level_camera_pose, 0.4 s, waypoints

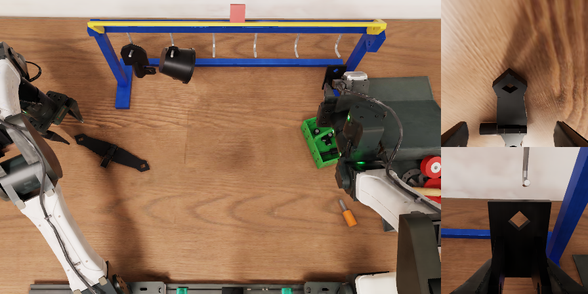R 259 730 400, -1 33 94, 100 -2 2, 34. L -365 842 346, 33 93 -15, 40 0 91, 61. Camera 898, 0 94 34, 100 0 0
R565683350499533594600498502034 L409710336533593485540500591061

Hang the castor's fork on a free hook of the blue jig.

R566677353501527596600500499000 L409710336533593485540501592062
